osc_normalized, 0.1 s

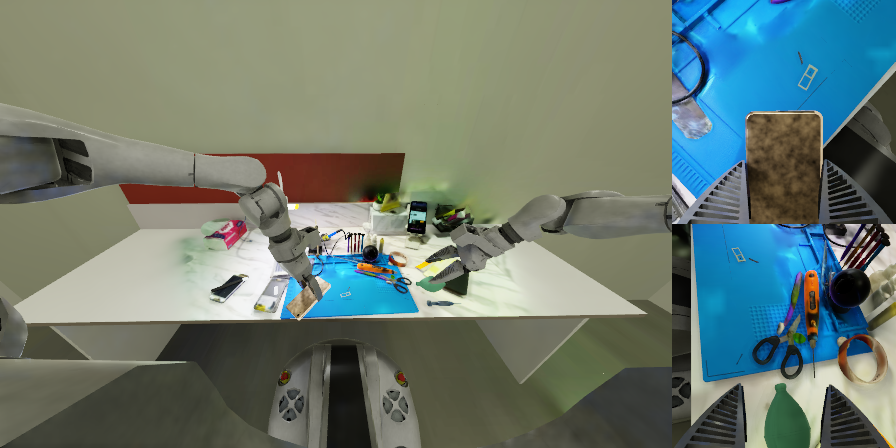R 274 -305 117, 31 49 -81, 95 -19 25, 75. L 199 108 96, 12 -23 -97, -68 -73 9, 67. Base. Camera -236 25 592, 87 1 -50, 1 -100 0

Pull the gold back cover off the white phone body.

[-0.021, 0.078, 0.038, 0.082, 0.009, 0.021, -0.33, 0.001, -0.021, 0.045, -0.086, -0.043, -0.051, 0.09, 0.000, 0.000, 0.000]
